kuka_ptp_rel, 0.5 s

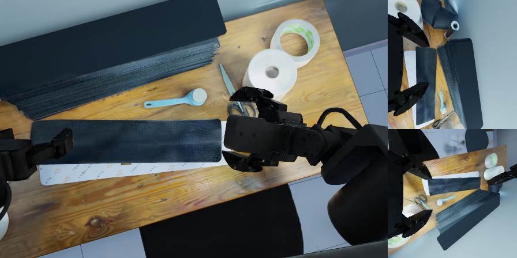R joints -4 -35 56 -154 34 89 40, 274 -46 165, 38 40 -83, 89 -40 22, 93. L joints 11 46 13 -126 73 79 19, 368 304 141, 44 -22 -87, -27 -96 10, 105. Camera 178 52 875, 15 -4 -99, -28 -96 0

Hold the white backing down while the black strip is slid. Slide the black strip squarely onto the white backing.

R: PTP_REL {A1 -5.10, A2 2.85, A3 7.65, A4 11.81, A5 5.18, A6 -6.55, A7 7.29}
R: GRIP(85.1)
L: PTP_REL {A1 -6.37, A2 3.90, A3 -9.86, A4 7.71, A5 2.71, A6 -3.01, A7 1.08}
